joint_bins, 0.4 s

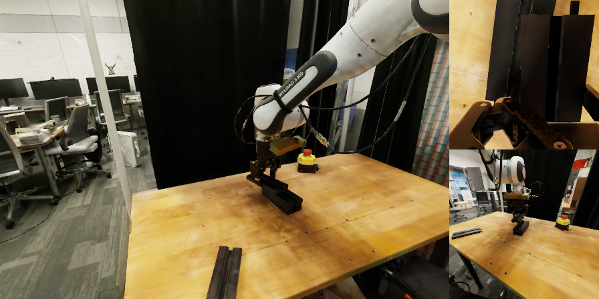R joints -19 25 17 -111 -10 134 0, 616 -34 81, -2 1 -100, -6 100 1, 64. Camera 94 485 488, 78 -51 -35, -56 -83 -4

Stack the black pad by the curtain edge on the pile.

125 125 123 119 129 134 136 71
